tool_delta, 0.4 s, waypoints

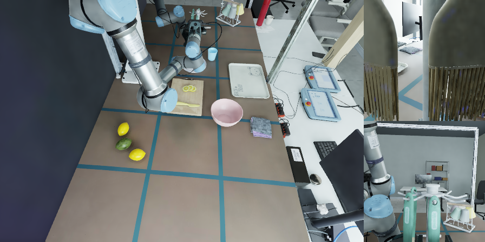R 102 646 1215, 14 7 99, 99 0 -14, 32. L 108 873 1274, 40 36 -84, -90 0 -43, 20. Camera 1005, 0 82 57, 100 -1 0

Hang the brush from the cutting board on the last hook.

R513498474500500500499 L500500500500499501481
